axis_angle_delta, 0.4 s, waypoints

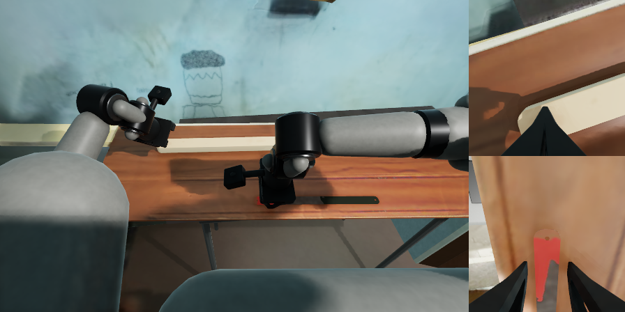R 376 -21 22, 11 3 -99, 99 -1 11, 36. L 543 254 67, 56 -13 -81, -30 -95 -5, 0. Base. Camera 63 62 486, 70 0 -71, 0 -100 -1

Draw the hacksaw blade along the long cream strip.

right position: 0.0 0.0 0.0; rotation: 0.54 -0.84 -0.04 0.2; gripper: 2.1
left position: 0.0 0.0 -0.6; rotation: -0.39 0.92 0.11 0.5
base: 0.0 0.0 0.0
